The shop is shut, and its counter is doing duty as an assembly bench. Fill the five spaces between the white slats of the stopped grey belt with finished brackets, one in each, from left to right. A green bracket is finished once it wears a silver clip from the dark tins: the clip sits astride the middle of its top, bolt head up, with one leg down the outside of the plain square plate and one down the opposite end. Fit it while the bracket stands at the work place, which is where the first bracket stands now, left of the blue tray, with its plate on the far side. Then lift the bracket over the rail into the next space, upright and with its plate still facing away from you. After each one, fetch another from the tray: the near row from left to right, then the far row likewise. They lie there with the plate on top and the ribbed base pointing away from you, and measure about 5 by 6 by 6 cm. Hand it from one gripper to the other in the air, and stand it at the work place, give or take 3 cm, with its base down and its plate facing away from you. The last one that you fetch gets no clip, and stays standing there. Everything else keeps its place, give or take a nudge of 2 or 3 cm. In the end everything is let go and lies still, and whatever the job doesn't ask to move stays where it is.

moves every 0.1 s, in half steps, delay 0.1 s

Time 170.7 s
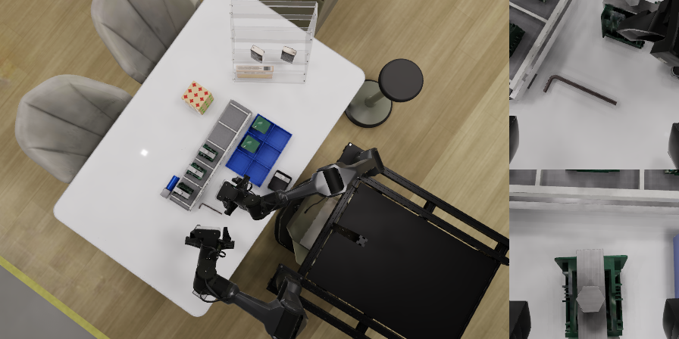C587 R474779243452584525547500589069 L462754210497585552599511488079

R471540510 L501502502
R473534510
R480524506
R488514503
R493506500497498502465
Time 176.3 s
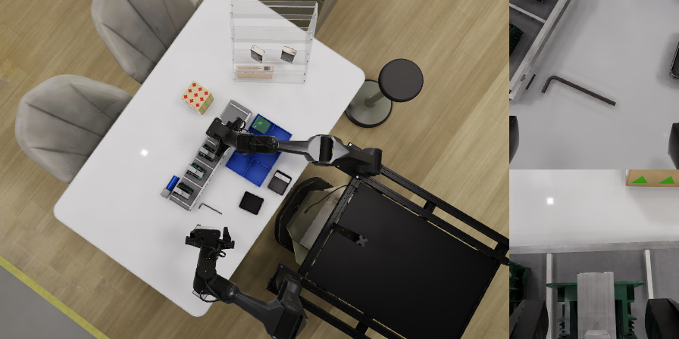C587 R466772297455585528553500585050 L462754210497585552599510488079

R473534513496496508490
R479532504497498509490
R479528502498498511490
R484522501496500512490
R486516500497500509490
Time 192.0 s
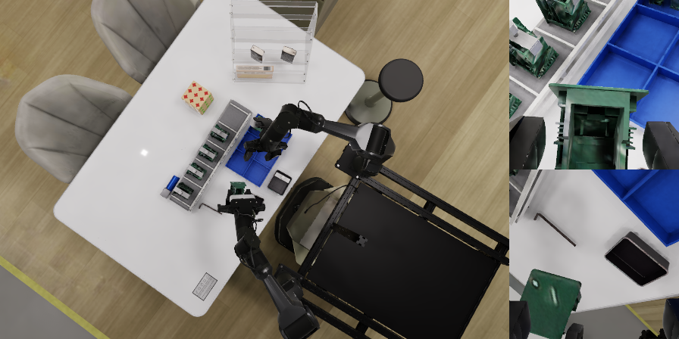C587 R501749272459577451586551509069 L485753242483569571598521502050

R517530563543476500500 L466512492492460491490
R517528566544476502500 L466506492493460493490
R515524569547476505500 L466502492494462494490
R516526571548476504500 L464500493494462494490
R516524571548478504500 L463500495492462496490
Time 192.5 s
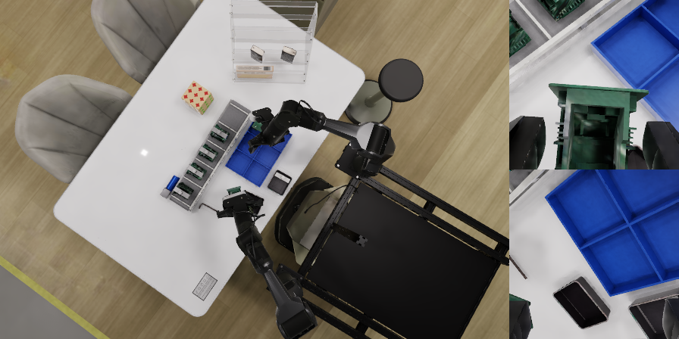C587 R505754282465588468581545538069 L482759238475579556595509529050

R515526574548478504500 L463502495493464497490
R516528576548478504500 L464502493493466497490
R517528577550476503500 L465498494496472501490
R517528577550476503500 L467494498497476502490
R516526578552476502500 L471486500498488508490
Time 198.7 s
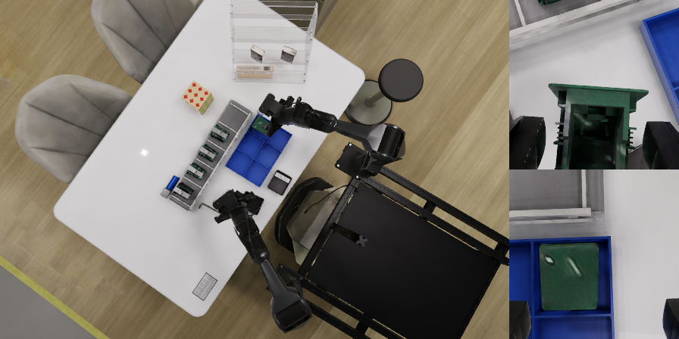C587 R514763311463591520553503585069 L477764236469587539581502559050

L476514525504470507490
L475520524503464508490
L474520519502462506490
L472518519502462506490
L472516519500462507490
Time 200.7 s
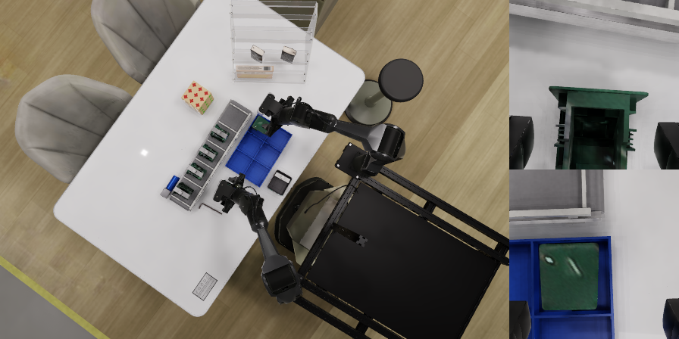C587 R514763311463591520553503585069 L471786245454586523543499590063

L491490489494506509500
L491490489494504509500
L504468481494504509500
L515446471494502509500
L527424465494502509500
L535412462494502509500
L542430472491516508500
L546450482490530507500
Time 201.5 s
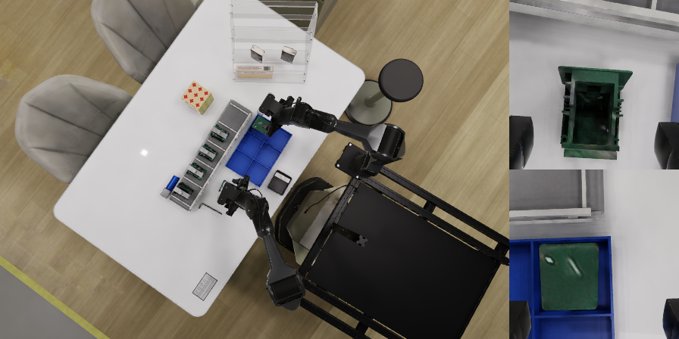C587 R514763311463591520553503585069 L477776243454585524543498590063

L544476495488542508500
L543492500488548508500
L542498506489550509500
L542498509491550508500
L543496510491550508500
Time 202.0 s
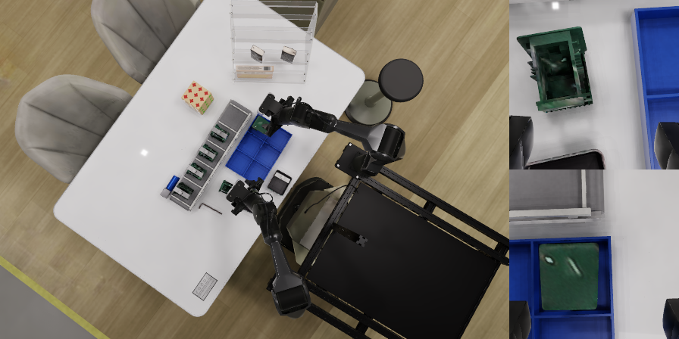C587 R514763311463591520553503585069 L487773244462587531565502576063

L543498510493550507500
L543498510493550507500
L543498510493550507500
L544498512493550507468
L544500512494550506468
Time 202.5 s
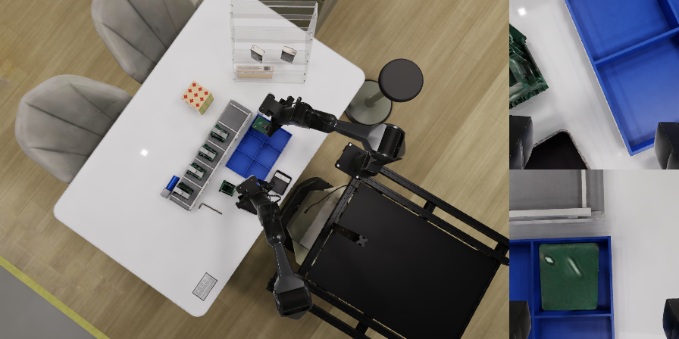C587 R514763311463591520553503585069 L497774246474589537586504551057

L545502511493550504482
L545506511491550504500
L547506510491550504500
L547506510491548504500
L547504510492548503500
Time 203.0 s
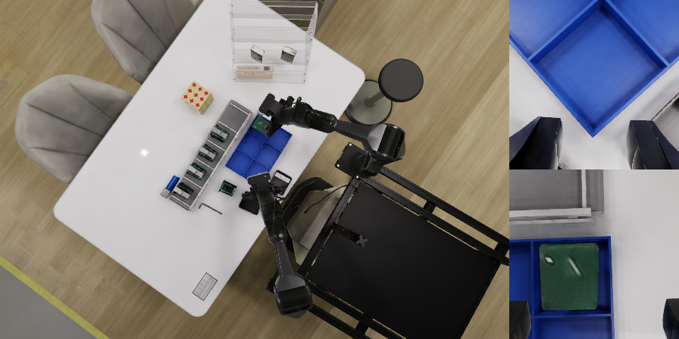C587 R514763311463591520553503585069 L506776249488591539598505519032

L548502511492548503500
L548502511492548503500
L550502510492548503500
L549502509493548500500
L546502508493546500500
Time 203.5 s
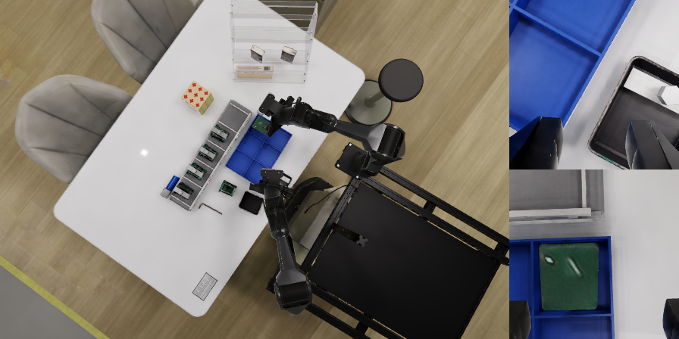C587 R514763311463591520553503585069 L516777252501593536599504487032

L534500504496534501500
L530500502496528501500
L529498500496524501500
L526498500494524499500
L526498500494522499500
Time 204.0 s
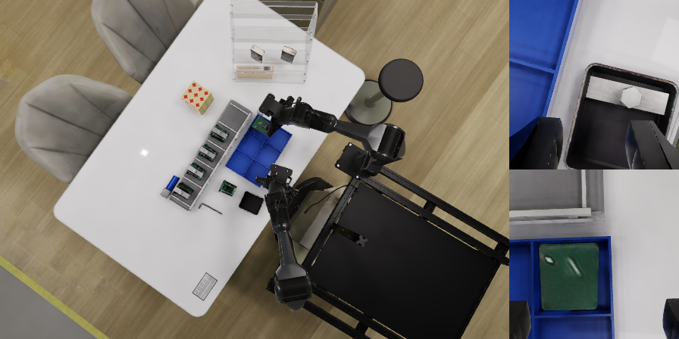C587 R514763311463591520553503585069 L522778254509594532594503465032

L519496497497516499500
L519496497497514499500
L521496496497516499500
L522496497494518499500
L518496495496514498500
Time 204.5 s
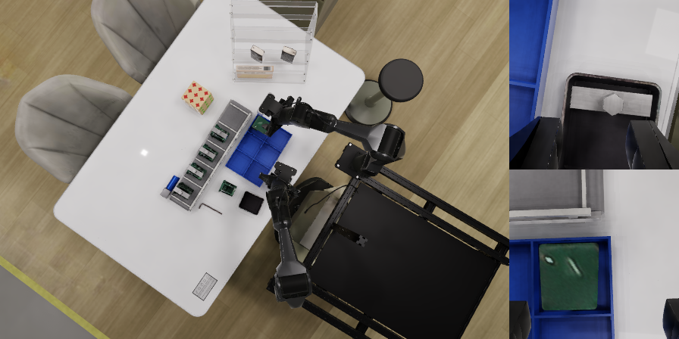C587 R514763311463591520553503585069 L525778255513595530589502455032

L513496494497508499500
L510496493
L507496493
L506496494
L504496492
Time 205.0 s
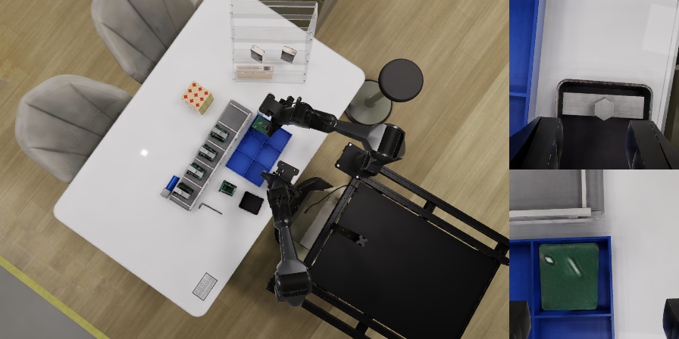C587 R514763311463591520553503585069 L526778255514595529587501451032

L504494492
L504494492
L506494494
L504494492
L504494492
L504494492
L504494492
L509518496
L513540498497500499500
L514554503
L515560505494500499500
L511552505
L509542506
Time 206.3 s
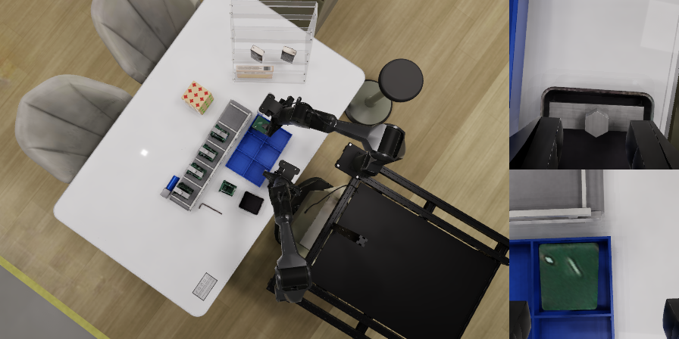C587 R514763311463591520553503585069 L528786256515595527587500451032

L505526504
L504512499
L504506495500500500473
L504504495500500500474
L504504495500500500487
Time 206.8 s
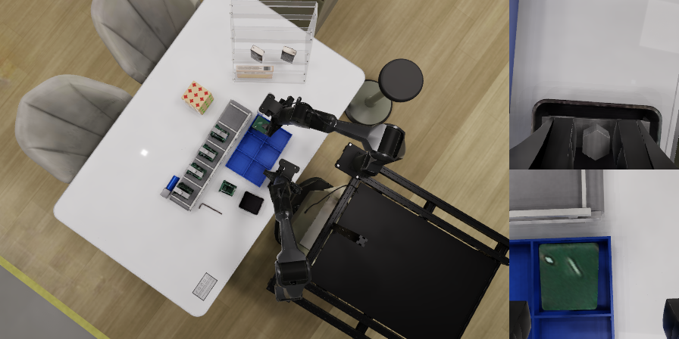C587 R514763311463591520553503585069 L529790257515595526587500451016

L502502496500500500493
L501502494500500500493
L501504494500500500493
L501474494
L500442493
L496406491
L491376494502500503490
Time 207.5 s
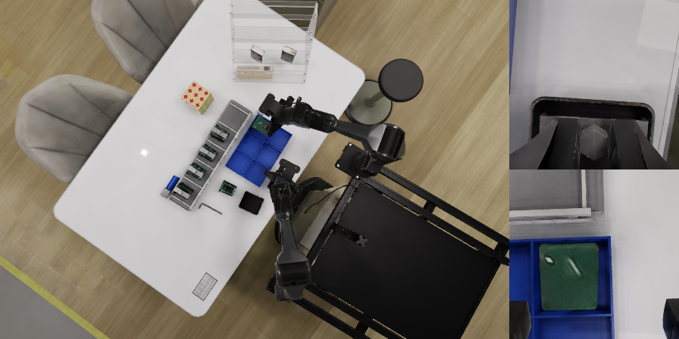C587 R514763311463591520553503585069 L530786256516595525587499451013

L464394485504498507490
L439422476504496509490
L424450469501496509490
L415472470502496511490
L413484469505498511490
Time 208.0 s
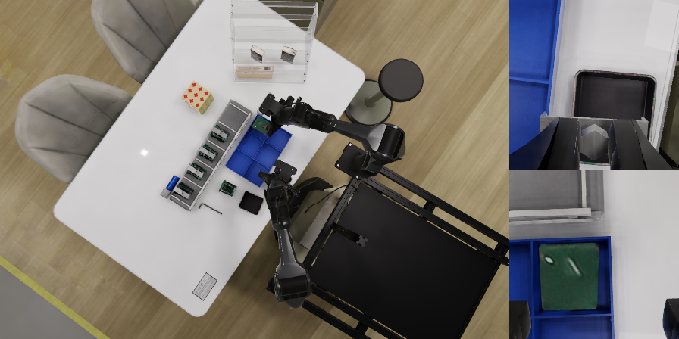C587 R514763311463591520553503585069 L522770254512595528588502453013

L414492471506498513490
L411498467505498511490
L411500467505498511490
L414498468505498511490
L415498470507498510490
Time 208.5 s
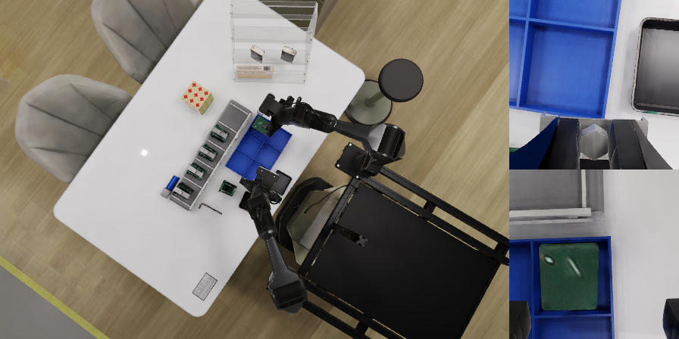C587 R514763311463591520553503585069 L504769249506595530589509454013

L418496470507496510490
L421498471506496508490
L424498471506496508490
L430500474504498507490
L438502479504498507490
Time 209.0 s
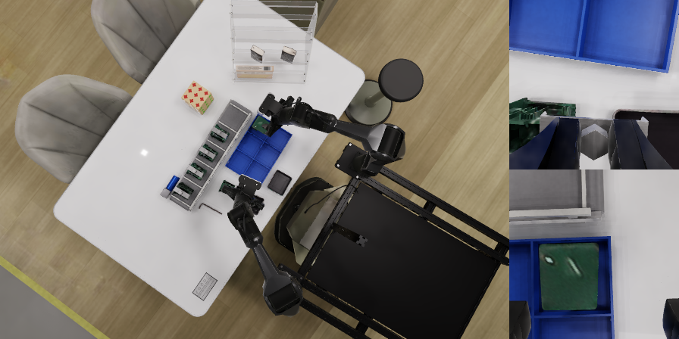C587 R514763311463591520553503585069 L488769243500594533588515456013

L450504483503498505490
L465504490
L471504493
L472504494504498502490
L473502496
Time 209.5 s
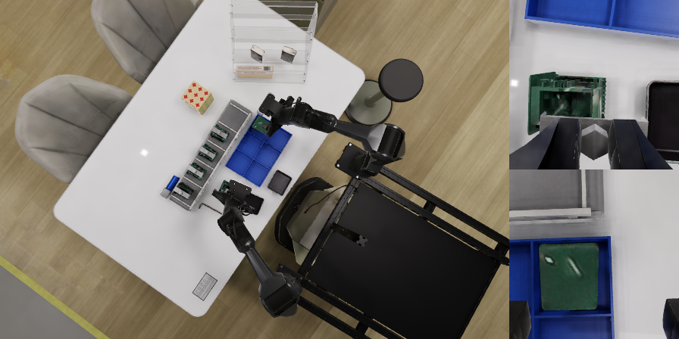C587 R514763311463591520553503585069 L480769240498594534588518456013

L476500497
L479500497
L479500497502498503490
L477498498
L481498500
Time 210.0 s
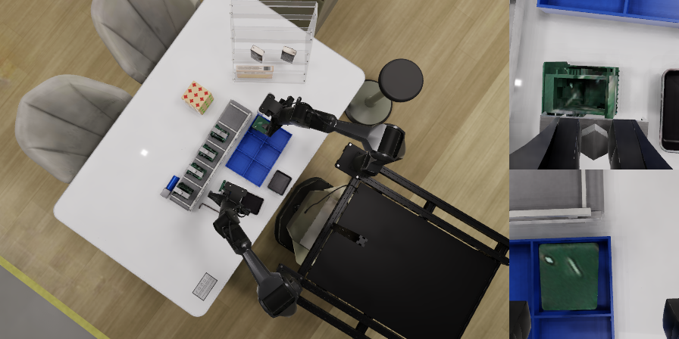C587 R514763311463591520553503585069 L476770238497594535588519457013

L486498500
L491498501
L492498503
L492498503
L492498503
L492498503
L492496503
L494496502
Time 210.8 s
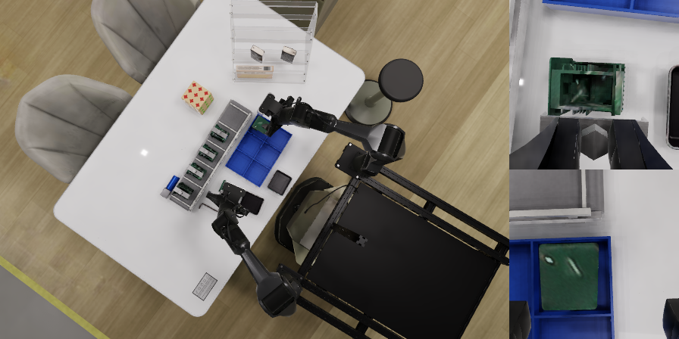C587 R514763311463591520553503585069 L475770238496594535588520457013

L497498502
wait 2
L500506522503498501490
L504514543505498504490
L506522542
L509524532
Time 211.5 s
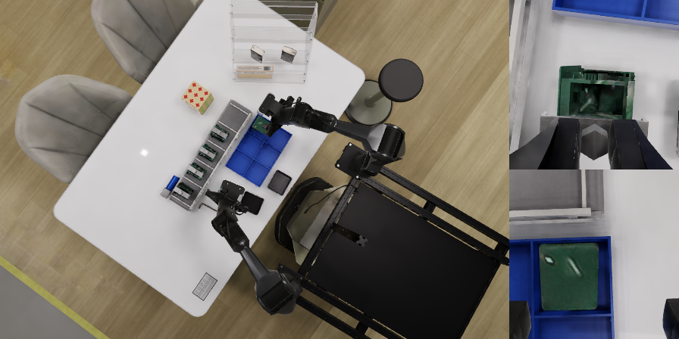C587 R514763311463591520553503585069 L474771242495593537588521458013

L505522516500500500490
L501520504
L497512502
L492504503
L489502502
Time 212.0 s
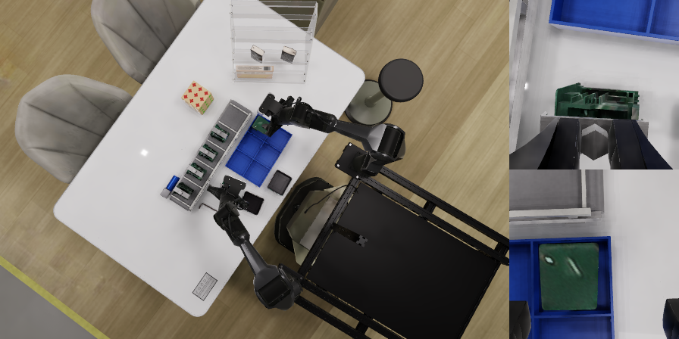C587 R514763311463591520553503585069 L475775245495593537588521458014

L488498500
L492498498498500494490
L495500496497498488490
L498502497495498484490
L501504497494500480490
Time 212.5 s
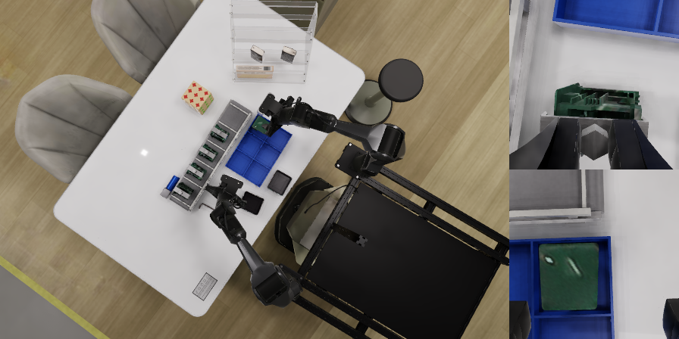C587 R514763311463591520553503585069 L473776245498593536589518458014

L502504499494500480490
L503502498494502480490
L505502497493502483490
L505502497495502484490
L507500496495500489523
